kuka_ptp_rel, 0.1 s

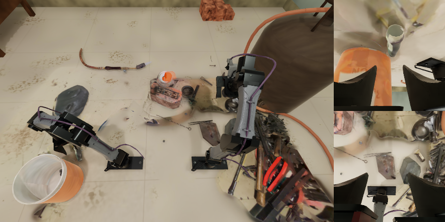R joints -11 85 111 -87 -6 -11, 276 -296 309, 50 0 -87, 2 -100 1, 87. L joints 70 113 88 -76 -9 40, 57 550 82, -22 -11 -97, 48 -88 -1, 57. Camera -193 19 944, 51 -1 -86, 0 -100 2

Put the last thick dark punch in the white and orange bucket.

L: PTP_REL {A1 -0.09, A2 -0.23, A3 -2.71, A4 2.44, A5 -0.23, A6 0.29}
L: GRIP(57.9)
